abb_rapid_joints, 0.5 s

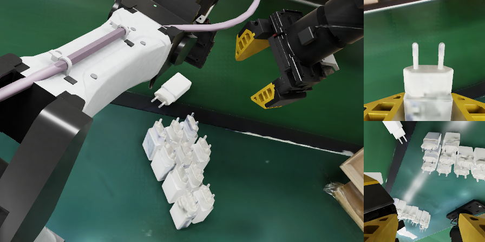R joints 23 90 98 -85 -18 85, 263 -41 252, 8 38 -92, -85 -45 -26, 55. L joints -25 77 58 -19 -3 -6, 368 46 204, 74 -28 -61, -33 -94 3, 34. Camera -173 159 704, 58 -18 -79, 6 -96 27
T_ROB_R: MoveAbsJ [23.2,89.7,97.9,-84.8,-18.1,85.1], vmax, fine, tool0;
T_ROB_R: g_MoveTo 55.4;
T_ROB_L: MoveAbsJ [-25.3,77.5,57.9,-18.7,-3.4,-5.7], vmax, fine, tool0;
T_ROB_L: g_MoveTo 33.9;

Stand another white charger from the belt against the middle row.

T_ROB_R: MoveAbsJ [21.7,84.8,97.1,-80.0,-21.0,83.7], vmax, fine, tool0;
T_ROB_R: g_MoveTo 56.0;
T_ROB_L: MoveAbsJ [-23.0,65.9,39.5,-0.4,11.7,14.1], vmax, fine, tool0;
T_ROB_L: g_MoveTo 0.0;
